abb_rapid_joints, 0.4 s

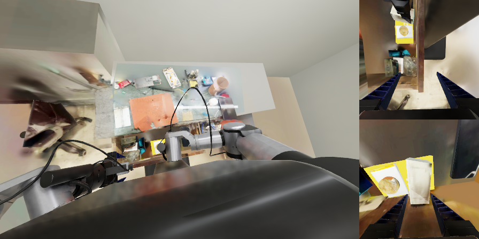R joints -30 -20 86 -92 -29 72 6, 63 -32 -118, -8 1 -100, -14 -99 0, 63. L joints 16 79 -45 -138 40 45 123, 36 220 25, -9 -35 -93, -99 -2 11, 99. Camera 136 10 628, 18 -20 -96, -16 -97 17
T_ROB_R: MoveAbsJ [-30.1,-19.9,85.9,-91.7,-28.6,72.5,5.5], vmax, fine, tool0;
T_ROB_R: g_MoveTo 62.7;
T_ROB_L: MoveAbsJ [16.1,79.0,-45.4,-137.9,39.8,44.8,123.1], vmax, fine, tool0;
T_ROB_L: g_MoveTo 99.4;

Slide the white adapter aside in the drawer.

T_ROB_R: MoveAbsJ [-29.6,-19.3,85.6,-89.5,-28.4,71.2,4.8], vmax, fine, tool0;
T_ROB_R: g_MoveTo 62.4;
T_ROB_L: MoveAbsJ [12.8,77.8,-44.4,-139.4,41.1,48.9,121.8], vmax, fine, tool0;
T_ROB_L: g_MoveTo 98.1;
